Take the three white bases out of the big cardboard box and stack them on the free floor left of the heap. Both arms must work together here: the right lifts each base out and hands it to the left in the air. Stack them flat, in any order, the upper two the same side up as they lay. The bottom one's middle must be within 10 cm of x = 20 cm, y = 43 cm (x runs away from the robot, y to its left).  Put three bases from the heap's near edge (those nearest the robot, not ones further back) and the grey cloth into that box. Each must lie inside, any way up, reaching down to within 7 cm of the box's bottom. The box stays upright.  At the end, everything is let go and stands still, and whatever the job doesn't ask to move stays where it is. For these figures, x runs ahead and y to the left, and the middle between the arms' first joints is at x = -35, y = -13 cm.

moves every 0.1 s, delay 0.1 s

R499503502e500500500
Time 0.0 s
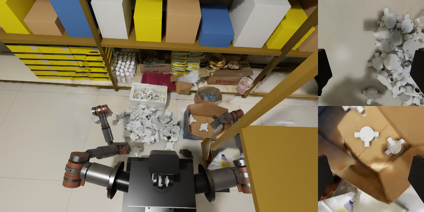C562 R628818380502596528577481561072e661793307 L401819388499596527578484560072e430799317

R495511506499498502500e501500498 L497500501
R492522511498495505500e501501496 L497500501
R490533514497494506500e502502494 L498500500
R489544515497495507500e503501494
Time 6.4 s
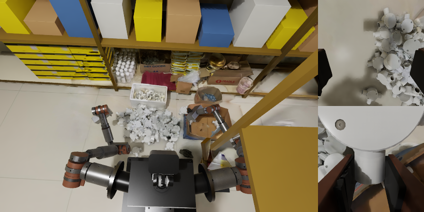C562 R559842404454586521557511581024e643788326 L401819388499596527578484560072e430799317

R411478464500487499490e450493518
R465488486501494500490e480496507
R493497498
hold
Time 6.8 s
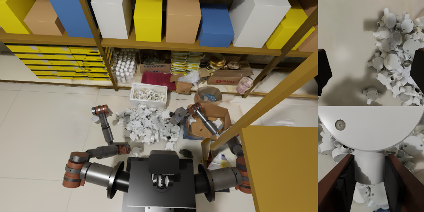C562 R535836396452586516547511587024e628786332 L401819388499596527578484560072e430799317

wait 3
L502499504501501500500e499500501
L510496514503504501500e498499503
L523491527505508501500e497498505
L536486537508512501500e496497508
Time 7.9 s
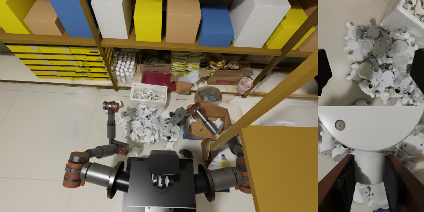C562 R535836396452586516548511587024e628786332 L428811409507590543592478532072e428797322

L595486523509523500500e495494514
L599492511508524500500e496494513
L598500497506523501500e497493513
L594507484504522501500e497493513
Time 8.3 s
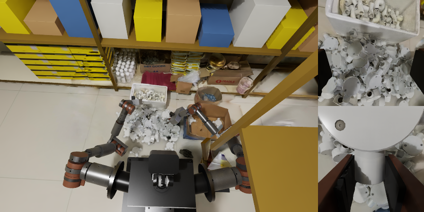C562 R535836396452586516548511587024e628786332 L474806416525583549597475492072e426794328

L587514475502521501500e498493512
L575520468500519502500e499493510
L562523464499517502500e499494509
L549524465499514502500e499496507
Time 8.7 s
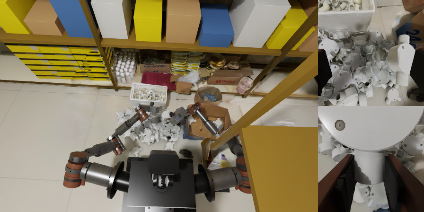C562 R535836396452586516548511587024e628786332 L507813402538583541591476465072e426792333

L536523469499511502500e500497505
L525518476499508502500e500497504
L513511486499504501500e500498503
L505504495e500499501
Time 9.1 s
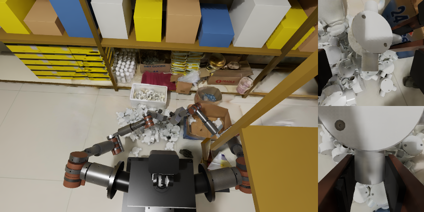C562 R535836396452586516548511587024e628786332 L519820391540585535586478454072e425790334

L501500499
L500500500
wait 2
R501494500
R502489501
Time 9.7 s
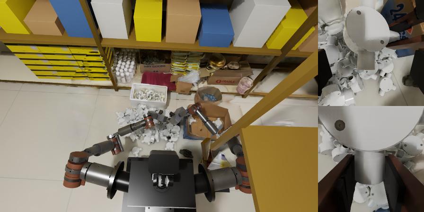C562 R536836395452586515548511587024e628786333 L519821391540585535586478454072e425790335

R502487502501500501490
R502486502
R500488502
R498488501
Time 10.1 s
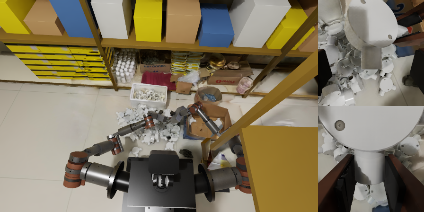C562 R536831396452586516548510587024e629785334 L519821391540585535586478454072e425790335

R498489501
R498491501
R498493501
R498495500
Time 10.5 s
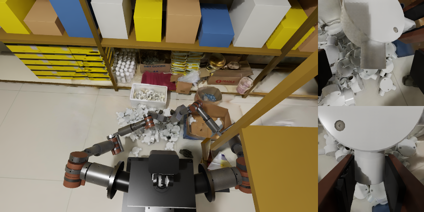C562 R536827397452586516548510587024e629783335 L519821391540585535586478454072e425790335

R499497500
hold
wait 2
R499498500
R497496500
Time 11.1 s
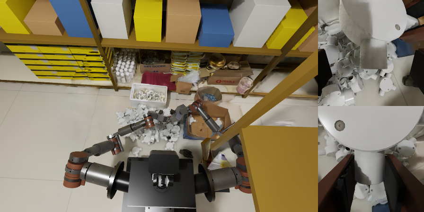C562 R536826397452586516548510587024e628783336 L519821391540585535586478454072e425790335

R497496499
R497497499
R498498500
hold
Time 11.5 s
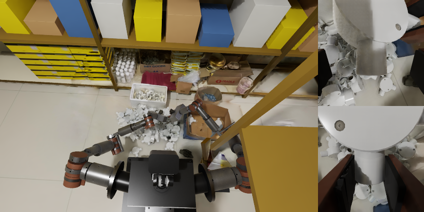C562 R534825396451586516548511587024e628783336 L519821391540585535586478454072e425790335

hold
hold
hold
L500500500500500500460
L500500500500500500460
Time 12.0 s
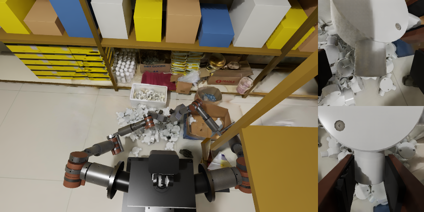C562 R534824396451586516548510587024e627782336 L519821391540585535586478454053e425790335

L500499500500500500460
L500500500500500500464
L500500500500501500477
L500500500500500500478
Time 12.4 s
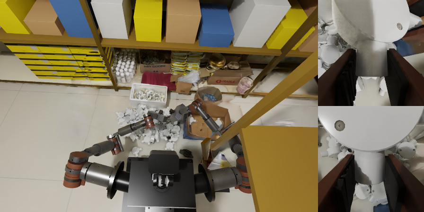C562 R534825396452586516548511587024e627782336 L519821391540585535586478454023e425790335

L500499500500500500478
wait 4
R500500499500500500519
R501500500500500500519
R500500500500500500511
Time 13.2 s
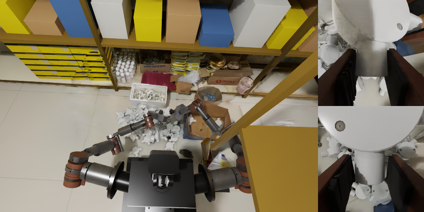C562 R534824396452586516548511587042e627782336 L519821391540585535586478454023e425790335

hold
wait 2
R503495500
R505491499
R505489499
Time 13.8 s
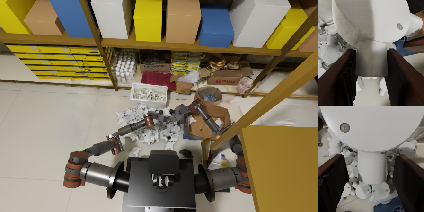C562 R535823396451586516548510587042e628782336 L519821391540585535586478454023e425790335

R506488499
R506488499
R505488499
R505488499
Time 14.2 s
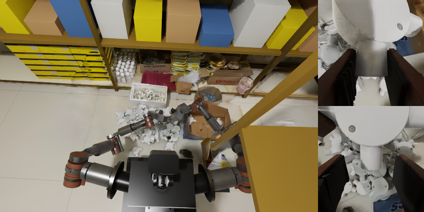C562 R537818395451586516548510587042e630781337 L519821391540585535586478454023e425790335

R506488499
R504493500
R501498500
hold
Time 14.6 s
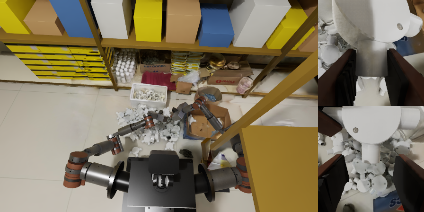C562 R538815395451586516548510587042e631780338 L519821391540585535586478454023e424791334

hold
L488507506499496499490e492505496
L456522519498485495490e471519484
L410540532498471492490e444532467
L366550536500462493490e424535451
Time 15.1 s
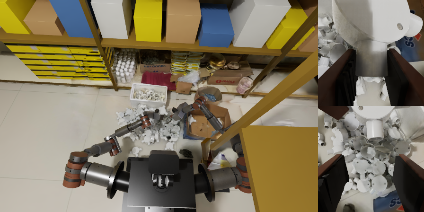C562 R538815395451586516548510587042e631780338 L500829400538582542592470475023e413796328

L336546530503459495490e413529439
L398525512503477498490e448514462
L397513505506479501490e449506460
L368501505510473501490e436500450
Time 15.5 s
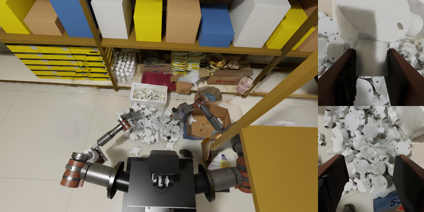C562 R538815395451586516548510587042e631780338 L449839412520577561592464515023e384804310

L370495498510477503490e438494451
L424490496508488502490e462493469
L471497497503496502490e485496488
L495500499
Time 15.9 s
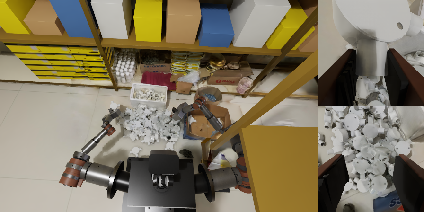C562 R538815395451586516548510587042e631780338 L411838412502571571588465532023e367803297

hold
hold
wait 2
L493509501500496498490e504503494
L476535501501488496490e514510480
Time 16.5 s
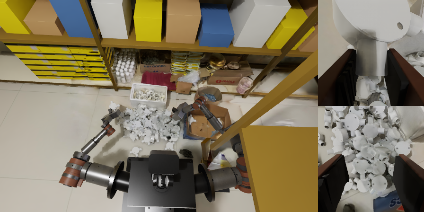C562 R538815395451586516548510587042e631780338 L411838413502570572587463533023e369804293

L457566492501481494490e526516463
L448593471499478494490e535518450
L451604449496479494490e538514447
L465595438494484495490e533509454
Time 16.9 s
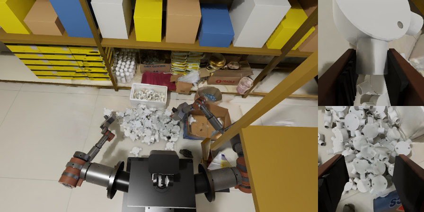C562 R538815395451586516548510587042e631780338 L391873404487570570570456557023e379809280

L480563451495491497490e522504470
L493526478497497499490e509501487
L499505496
hold
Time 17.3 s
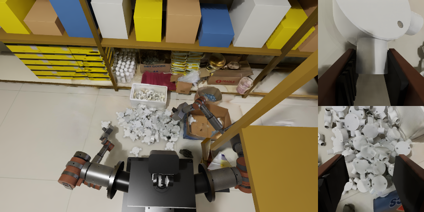C562 R538815395451586516548510587042e632780338 L386890391484575565564458565023e386811269

hold
hold
R506505504500503500500e504502498
R524520514499512498500e512506493
R547537524498522495500e521510487
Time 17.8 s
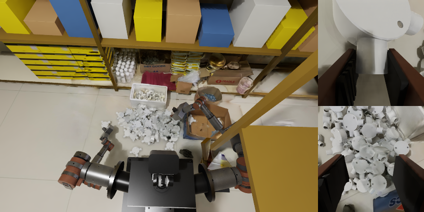C562 R542817397453586520554510583042e635781336 L386890391484575565564458565023e386811269

R567548529499529493500e529512481
R580552528500532492500e534512478
R586551523501532492500e534510476
R582543517502528493500e531508477
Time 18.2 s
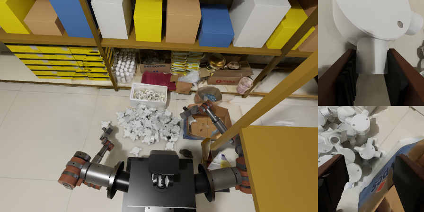C562 R575838409476590536587503549042e645784329 L386890391484575565564458565023e386811270

R567532511503521494500e525505481
R542519505502513496500e516503488
R516507500500504499500e506501495
R503501500
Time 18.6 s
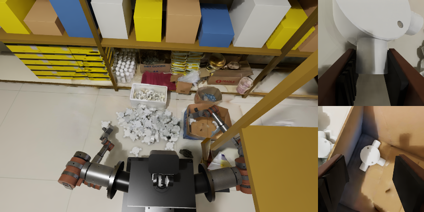C562 R595846411490590542596497529042e653786323 L386890391484575565564458565023e386811270

hold
hold
hold
R507506500500503499500e501501498
R526522500500509497500e506503493
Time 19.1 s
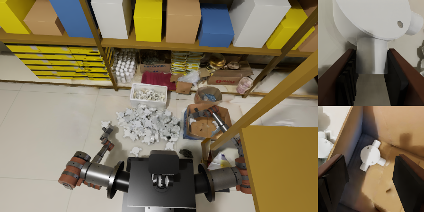C562 R595847412490590543596497529042e654787322 L386890391484575565564458565023e386811270

R549540498501515494500e512504487
R571554492502520491500e517505481
R584559485503522490500e519505478
R590557480504521489500e520504477
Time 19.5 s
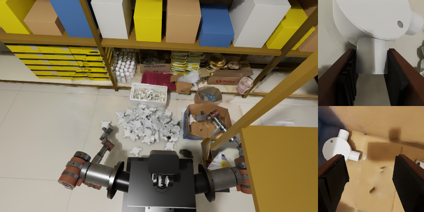C562 R622867409513588546599486500042e659788315 L386890391484575565564458565023e386811270

R588551476504518489500e519502478
R579541474504514490500e517501480
R562529477504509492500e514500483
R537517485502505495500e509500489
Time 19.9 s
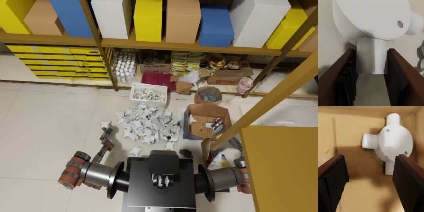C562 R655884399535582546594473477042e665789308 L386890391484575565564458565023e386811270

R514507493e504500496
R502501498
hold
hold
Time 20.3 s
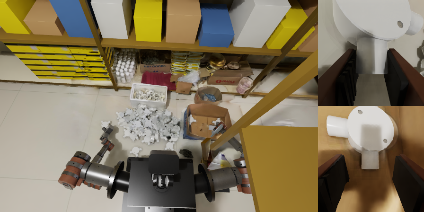C562 R659886396538581545592471475042e667789306 L386890391484575565564458565023e386811270

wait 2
R503508502e497502500
R507523505e488507502
R507525503e486508502
R503513500e493504501
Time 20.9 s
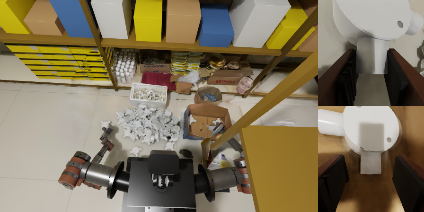C562 R662893397538581545592471475042e664791306 L386890391484575565564458565023e386811270

R501503500
hold
hold
hold
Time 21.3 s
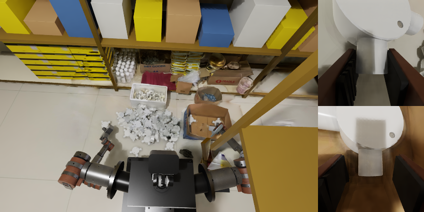C562 R662894397538581545592471475042e663791307 L386890391484575565564458565023e386811270

R501501500500500501493 L500505499
R501503501500500501493 L500510498
R501504501 L500511498499500499490
R501504500 L501510499
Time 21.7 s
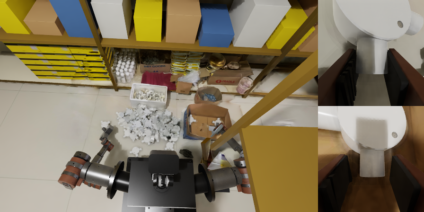C562 R662895397537581545593472475036e662791307 L385892391484575565564458565023e386811270

R501503500 L500507500
R501503501 L500506500
R500502501500500500495 L500504500
R500502500500500500495 L500503500
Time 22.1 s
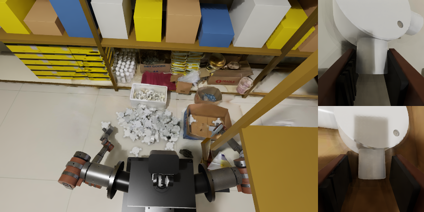C562 R662896398537581545593472475033e662792307 L385895391484575564564458565023e387811271

R500501500500500500467 L500501500500500500514
R500500500500500500468 L500500500500500500511
R500500501500500500477 L500500500500500500506
R500500500500500501477
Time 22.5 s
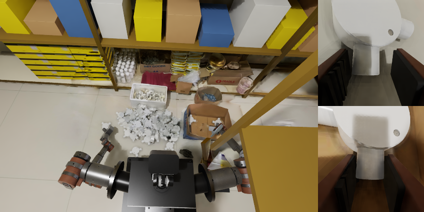C562 R662896398537581545593472475024e661792307 L385895391484575564564458565035e387811271

R500500500501500501477
hold
R500496500 L499495498500500500507
R500491500 L499490496500500500507
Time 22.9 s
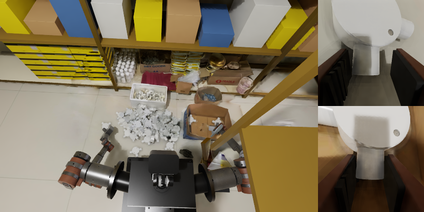C562 R661895399536581546593472475024e662792307 L385894391484575565563458565039e387811270

R500489500 L498489494
R500489500 L498489494
R501490500 L498489494
R501490501 L498489494
